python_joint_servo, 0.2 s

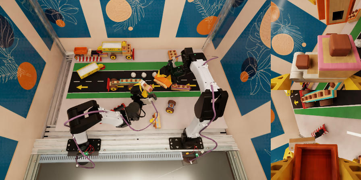R joints 3 99 93 -77 -52 15, 324 -159 227, 2 79 -61, -16 -60 -78, 51. L joints -69 104 43 63 -54 61, 277 -46 194, 96 -27 3, -11 -51 -86, 63. Camera -166 -1 943, 50 -1 -87, -1 -100 0
right.servo_j([0.049, 1.724, 1.616, -1.350, -0.912, 0.267])
right.gripper.move(0.051)
left.servo_j([-1.209, 1.807, 0.759, 1.105, -0.934, 1.073])
left.gripper.move(0.063)

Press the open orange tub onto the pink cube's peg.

right.servo_j([0.049, 1.683, 1.632, -1.368, -0.953, 0.261])
right.gripper.move(0.011)
left.servo_j([-1.207, 1.822, 0.771, 1.185, -0.878, 1.080])
left.gripper.move(0.022)
